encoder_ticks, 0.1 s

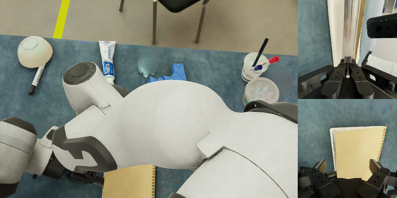R joints 30 11 13 -140 0 136 -1, 302 41 83, -21 -14 -97, 0 -99 14, 85. L joints 11 21 -9 -159 -72 120 36, 230 77 39, -22 -86 -46, 1 -47 88, 1. Camera 48 -63 1008, 41 2 -91, 4 -100 0
2386,2169,2192,450,2047,3600,2031,85,2172,2285,1948,239,1226,3415,2458,1

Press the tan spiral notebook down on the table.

2388,2173,2192,452,2046,3601,2031,85,2170,2293,1945,234,1207,3432,2480,0
